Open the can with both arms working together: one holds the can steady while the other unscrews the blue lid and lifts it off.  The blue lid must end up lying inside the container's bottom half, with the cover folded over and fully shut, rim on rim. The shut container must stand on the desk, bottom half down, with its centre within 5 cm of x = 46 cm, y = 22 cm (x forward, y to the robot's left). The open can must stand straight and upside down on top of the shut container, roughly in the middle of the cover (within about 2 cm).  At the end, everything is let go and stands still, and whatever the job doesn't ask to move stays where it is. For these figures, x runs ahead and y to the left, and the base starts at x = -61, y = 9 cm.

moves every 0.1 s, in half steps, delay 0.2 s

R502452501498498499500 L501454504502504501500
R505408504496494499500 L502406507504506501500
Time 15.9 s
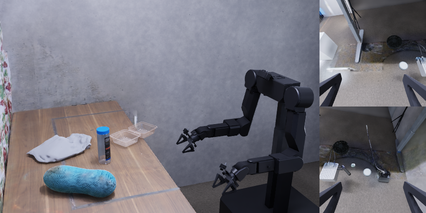C519 R531763782418554480467485593099e640739827 L574763655424553463465515593099e687740688

R497364503493494508500 L499362502499506510500
R493358514497496509500 L499356496498506512500
R494358506495494509500 L496356499499506510500
R495358502493492508500 L494354498498506512500
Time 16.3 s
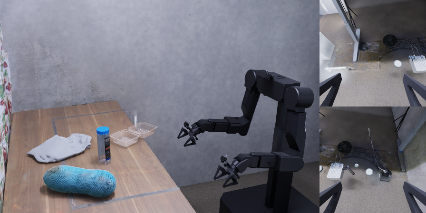C519 R533749782421557477464488593099e638738829 L575749658424557469470512595099e687739686

R496360505495494509500 L496354501500506513500
R495360509497494509500 L501360498499504510500
R498362506495494507500 L498358499499506510500
R497362509495496509500 L500360500499506510500
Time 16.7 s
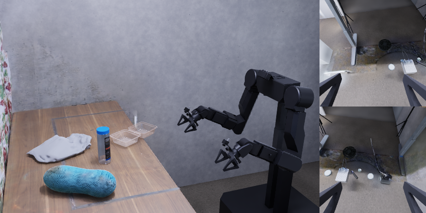C519 R533725782422556471460492591099e630736831 L575726660421556475475508596099e681737681

R498362506493494508500 L501360498499506510500
R499366508495494507500 L502364501501506511500
R499366508497494509500e415444526 L502364501499504510500
R501368509495496507500e414432536 L504366501499504508500e446428411
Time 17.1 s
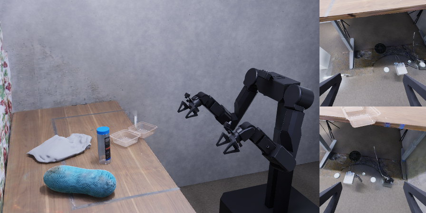C519 R534701783424555465456496590099e617730832 L575702662419555481481505598099e670731673

R504374506502494507500 L503364503501506511500e484368333
R505372498497490508500 L506370500492508506500
R506376502502492505500e421338619 L509374499488506504500
R505380510506496506500e435332602 L504376514496508505500e486334400
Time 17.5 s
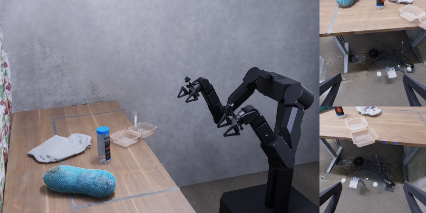C519 R534676784424551459454502589099e601715839 L575677663416553488485499599099e661713653

R507380505506492506500 L505380517497510503500e489338422
R508386501502492505500 L506374500494504506500
R500434500e481416525 L502422501495502507500
R493484508e498462518 L498476499e501468490
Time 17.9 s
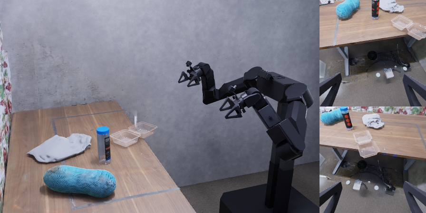C519 R535651784425549454449501586099e588687856 L576653665415552493491499600099e660683632

R494522506505502493500 L498514493e508490494
R496518501503500492500 L501506492
R496516501502500494500 L500500494
R496516501502500494500 L500500494
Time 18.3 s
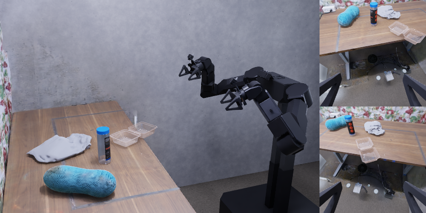C519 R536643784424546454448500585099e586677858 L576647666414550493492500600099e659674630

R496512501 L499500496
R497510501 L501500496
R499506502
hold
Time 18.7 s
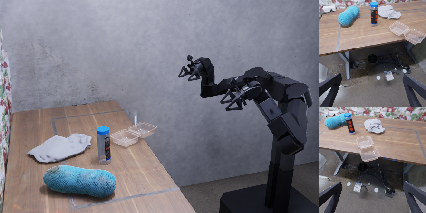C519 R535645784425548454448500585099e586678858 L576647666414550493492500600099e659674630

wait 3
B505501500
B510503500
B514504500
B518505500
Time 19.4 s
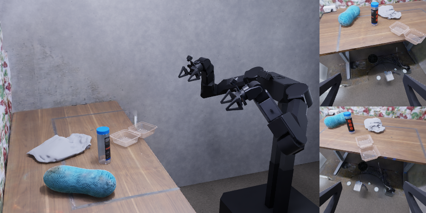C519 R535645784425548454448500586099e586678858 L576647665414550492492500600099e659674629

B519506500
B520506500
B520507500
B520507500
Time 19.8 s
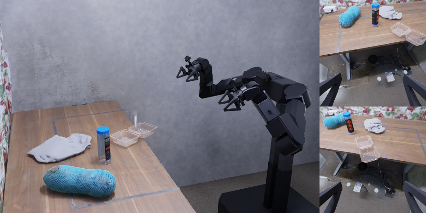C519 R531645782425548455448500586099e583678856 L573647663414550492491500600099e656674627

B519507500
B519507500
B519506500
B519506500
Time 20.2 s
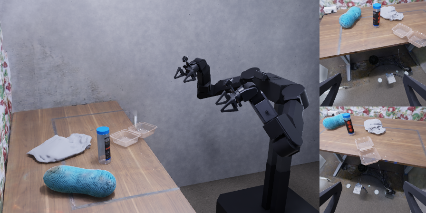C519 R527645779425549455448500586099e579678853 L569647660414550492491500600099e652674624

B519506500
B519506500
B519506500
B520506500
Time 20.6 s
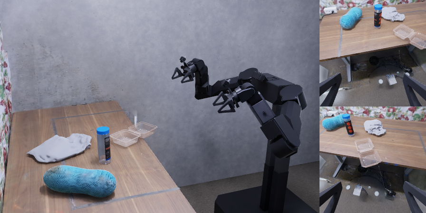C519 R524645777425549455448500586099e575678851 L566647658414550492491500600099e649674622

B520507500
B520507500
B520507500
B519507500
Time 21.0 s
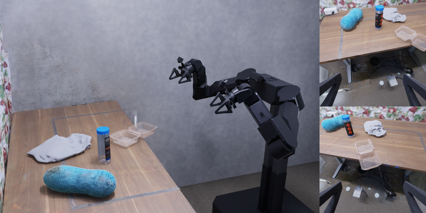C519 R520645774425549455448500586099e571678848 L561647655414550492491500600099e644674619

B519506500
B519506500
B519506500
B519506500
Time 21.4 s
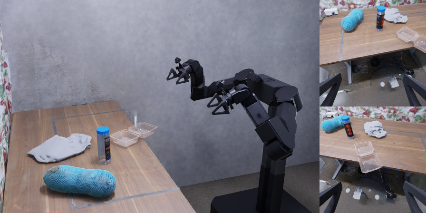C519 R516645771425549455448500586099e567678845 L557647652414550492491500600099e640674616

B519506500
B519507500
B519507500
B520507500
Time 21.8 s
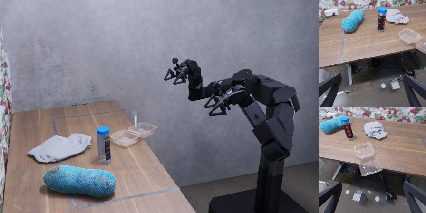C519 R512645768425549455448500586099e563678842 L553647649414550492491500600099e637674613

B520506500
B520506500
B520506500
B519506500
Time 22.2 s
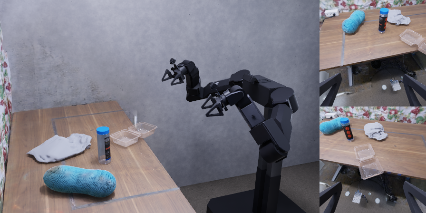C519 R508645766425549455448500586099e559678840 L550647646414550492491500600099e633674611

B519507500
B519507500
B519507500
B519506500
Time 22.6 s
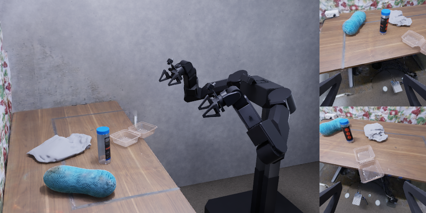C519 R504645763425549455448500586099e555678837 L546647644414550492491500600099e629674608

B519506500
B519506500
B519506500
B520507500
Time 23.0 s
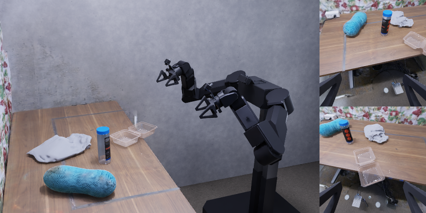C519 R500645760425549455448500586099e551678834 L542647641414550492491500600099e625674605

B520507500
B520507500
B520506500
B519506500
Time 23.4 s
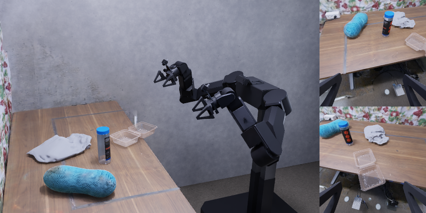C519 R496645757425549455448500586099e547678831 L538647638414550492491500600099e621674602

B519506500
B519506500
B519506500
B519507500
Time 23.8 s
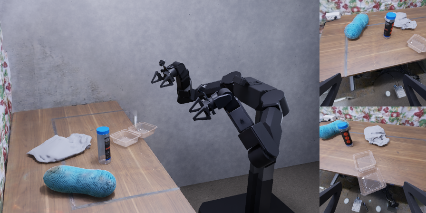C519 R492645754425549455448500586099e543678828 L533647635414550492491500600099e617674599

B519507500
B519507500
B519506500
B520506500
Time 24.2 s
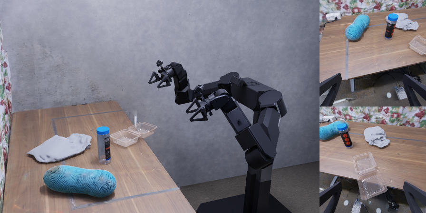C519 R488645751425549455448500586099e539678825 L529647632414550492491500600099e613674596

B520506500
B520506500
B519507500
B519507500
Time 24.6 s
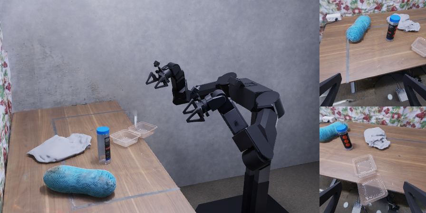C519 R484645748425549455448500586099e535678822 L525647629414550492491500600099e609674593

B519507500
B519506500
B519506500
B520506500
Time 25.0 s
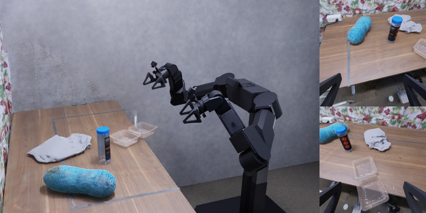C519 R481645746425549455448500586099e532678820 L522647626414550492491500600099e605674591

B520506500
B520507500
B519507500
B519507500
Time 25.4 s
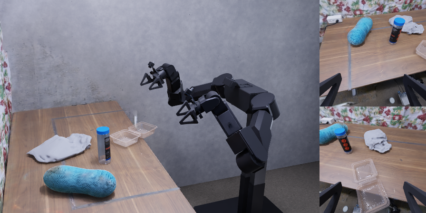C519 R476645743425549455448500586099e527678817 L518647623414550492491500600099e601674587

B519506500
B519506500
B519506500
B520506500
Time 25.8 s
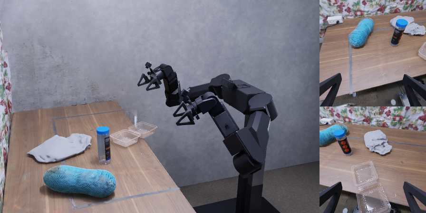C519 R472645740425549455448500586099e523678814 L514647620414550492491500600099e597674585

B520507500
B520507500
B519507500
B519506500
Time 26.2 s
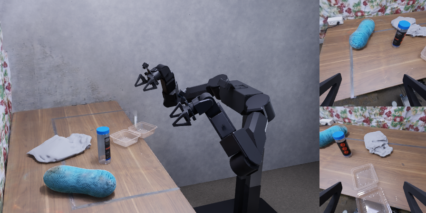C519 R468645737425549454448500586099e519678811 L510647618414550492491500600099e593674582

B519506500
B519506500
B519506500
B519507500
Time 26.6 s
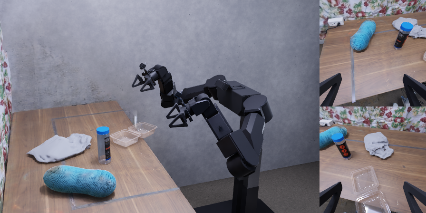C519 R464645734425549454448500586099e515678808 L506647615414550492491500600099e589674579

B519507500
B520507500
B520506500
B520506500
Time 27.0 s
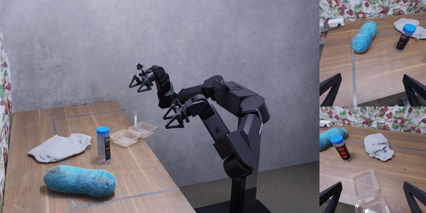C519 R460645731425549454448500586099e511678805 L502647612414550492491500600099e585674576

B520506500
B519506500
B519507500
B519507500
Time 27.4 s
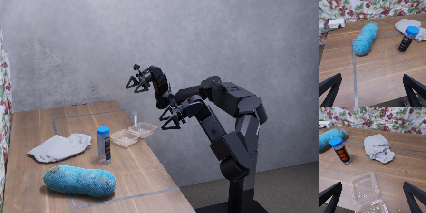C519 R456645728425549454448500586099e507678802 L498647609414550492491500600099e581674573

B519507500
B519506500
B519506500
B519506500
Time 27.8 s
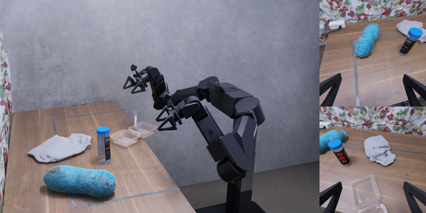C519 R452645725425549454448500586099e503678799 L494647606414550492491500600099e577674570

B520506500
B520507500
B520507500
B519507500
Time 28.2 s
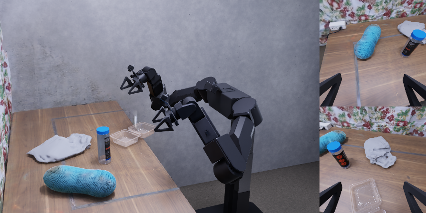C519 R449645723425549454448500586099e500678797 L490647604414550492491500600099e574674568

B519506500
B519506500
B519506500
B519506500
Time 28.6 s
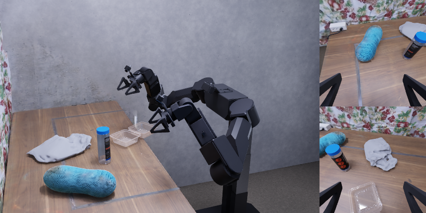C519 R444645720425549454448500586099e496678794 L486647600414550492491500600099e569674565

B520507500
B520507500
B520507500
B515505500
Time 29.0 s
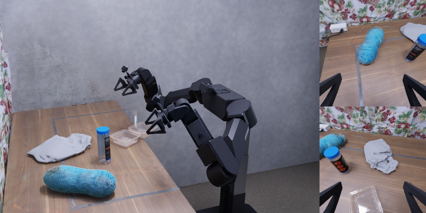C519 R441645717425549454448500586099e492678791 L483647598414550492491500600099e566674562

B510503500
B505502500
hold
hold
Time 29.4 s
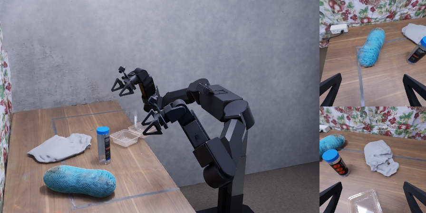C519 R437645715425549454448500586099e488678789 L479647595414550492491500600099e562674560

hold
L497500503e497498501
L490500511499502502500e493496502
L479506523501506503500e489494502
L471504534501510504500e484490503
L462508548502514507500e477488507
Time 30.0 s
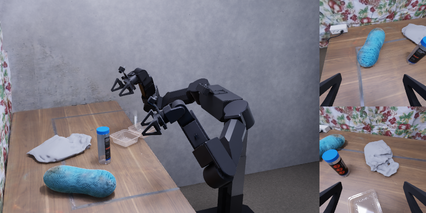C519 R437645715425549454448500586099e488678789 L478647596413550492492500600099e562674559

L454512560503516510500e471488509
L452520566502518507500e467486510
L449522573502518507500e464484513
L448524575505518510500e461482514
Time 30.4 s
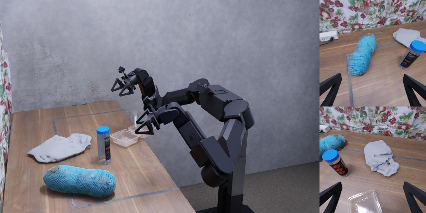C519 R437645715425549454448500586099e488678789 L470649606410543502501499600099e558672560

L450532582506518508500e459480515
L453538579504516508500e458478517
L456540584506516508500e455476518
L460546577506512508500e455476520
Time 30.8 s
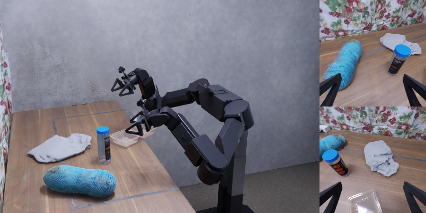C519 R437645715425549454448500586099e488678789 L460654621407534515514495599099e552668563

L466550575504512508500e456476523
L469552570502510507500e456476523
L473554560502506507500e457474525
L479556554502504507500e459474526
